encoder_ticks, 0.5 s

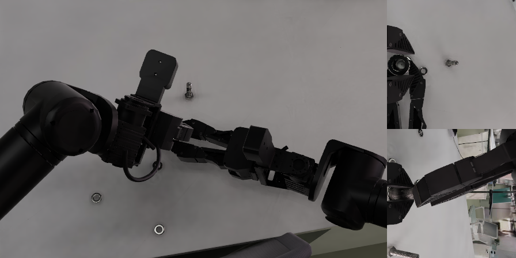R joints -40 -41 79 -87 -48 -12 7, 495 38 38, 48 83 -29, 86 -50 0, 19. L joints -73 35 -74 -90 116 62 49, 503 42 82, 30 -20 -93, -55 -84 0, 35. Camera 158 59 1033, 33 -6 -94, -17 -98 0
1597,1582,2951,1062,1505,1914,2132,19,1221,2444,1201,1020,3373,2753,2602,35

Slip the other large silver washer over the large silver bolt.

1597,1582,2951,1062,1505,1914,2132,0,1215,2425,1195,1047,3370,2761,2597,29
